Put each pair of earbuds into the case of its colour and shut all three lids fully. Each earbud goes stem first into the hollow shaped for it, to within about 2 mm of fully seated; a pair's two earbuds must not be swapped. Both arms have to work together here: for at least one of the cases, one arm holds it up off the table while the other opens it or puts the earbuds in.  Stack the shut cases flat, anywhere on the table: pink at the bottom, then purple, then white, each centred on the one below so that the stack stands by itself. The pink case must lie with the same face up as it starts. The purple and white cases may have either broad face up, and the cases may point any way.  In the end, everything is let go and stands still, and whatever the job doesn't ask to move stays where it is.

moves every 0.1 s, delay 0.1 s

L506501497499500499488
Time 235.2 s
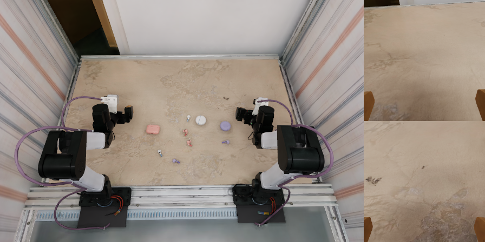C561 R582722385503549587599508492093 L428716386506545589600500494093

L512502494498500498488
L527505484495499496493
L539507474492498494500
L549506462492497493500
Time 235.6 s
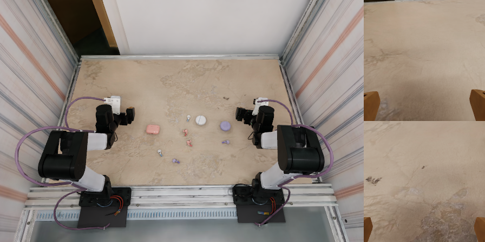C561 R582722385503549587599508492093 L434718383508548587600498491082

L551504454492496493500
L547506445492496494500
L542506441493496495500
L530505442495496496500
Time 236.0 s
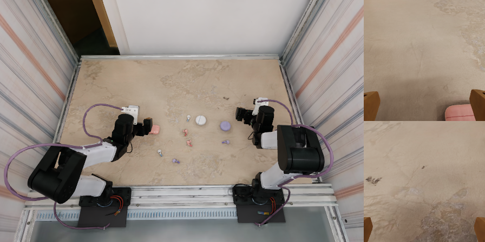C561 R582722385503549587599508492093 L455718368518553583598492484082

L523504445497497497500
L517500459499501498500
L517496471501505498500
L507497487501502498500
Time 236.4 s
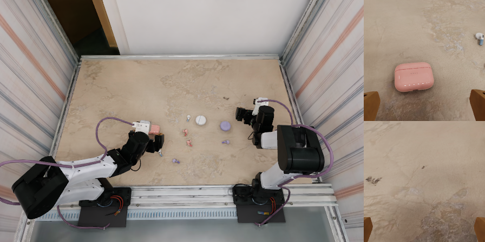C561 R582722385503549587599508492093 L468718351527554580596488476082

L501498494
L496499498
L496499499
L497498499
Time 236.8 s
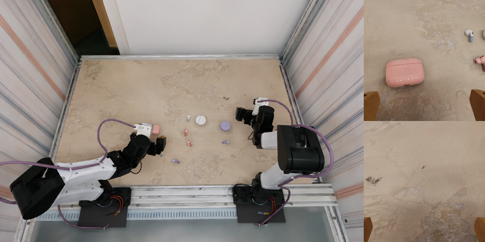C561 R582722385503549587599508492093 L470718349529553579596487474082

L497499499
L498498499
L498499499
hold
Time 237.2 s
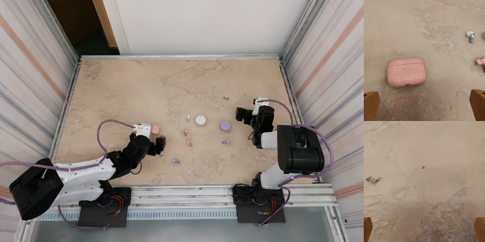C561 R582722385503549587599508492093 L470717349529553580596486475082

hold
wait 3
L500502503500500501500
L500505506499499502500
L500510514498497503500
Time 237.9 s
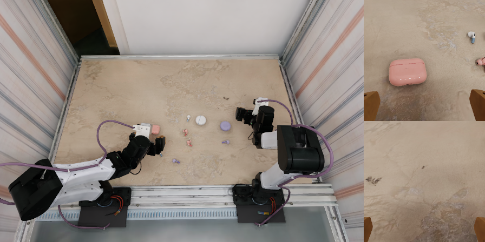C561 R582722385503549587599508492093 L469717349528553580596487476082

L500514521497495504500
L502513527498494504500
L505507531499493502500
L508503532501494500500
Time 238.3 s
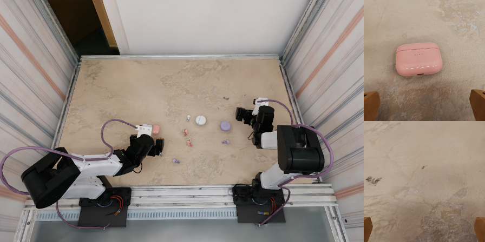C561 R582722385503549587599508492093 L466727351518562576598495481082

L506503531501494500500
L505504527500495501500
L505503525500496501500
L506501523501497500500
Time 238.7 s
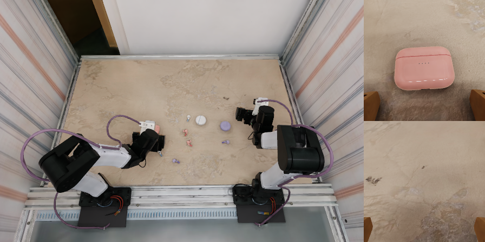C561 R582722385503549587599508492093 L466731356512566575599498486082

L505501521501497500500
L505499518
L505499515
L503499512
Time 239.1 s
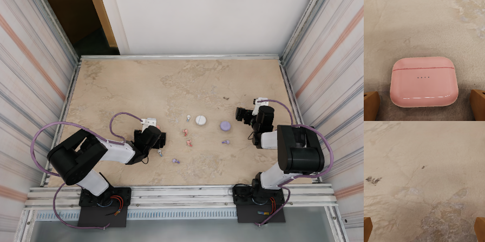C561 R582722385503549587599508492093 L467733359509566574599500489082

L503499511
L503499510
L504499510
L504499510
